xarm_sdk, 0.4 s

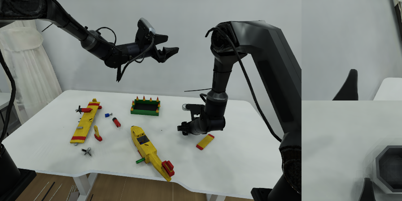R 374 -175 32, 66 14 -74, 20 -98 -1, 56. L 430 -63 384, 51 -86 8, -79 -50 -35, 75. Camera -175 -57 511, 85 9 -52, 11 -99 0
right.set_servo_cartesian([374.2, -175.4, 31.5, -178.9, -42.3, 10.7])
right.set_gripper_position(474)
left.set_servo_cartesian([429.5, -62.8, 384.2, -77.5, -69.1, -161.2])
left.set_gripper_position(638)

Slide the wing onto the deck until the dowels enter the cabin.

right.set_servo_cartesian([355.9, -204.0, 46.7, -173.3, -37.6, -3.2])
right.set_gripper_position(395)
left.set_servo_cartesian([446.4, -26.9, 353.0, -89.3, -74.2, -143.9])
left.set_gripper_position(645)
